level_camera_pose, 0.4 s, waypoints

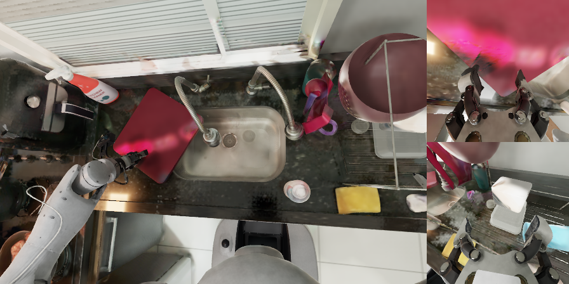R 439 703 36, -35 27 90, 94 3 35, 121. L -483 811 80, 8 94 34, 89 -22 39, 72. Camera 879, -22 96 15, 98 22 0
R610676259465527590594503535121 L379703270508594534589478539072

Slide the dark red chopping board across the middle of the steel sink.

L363704279509590542598485513042
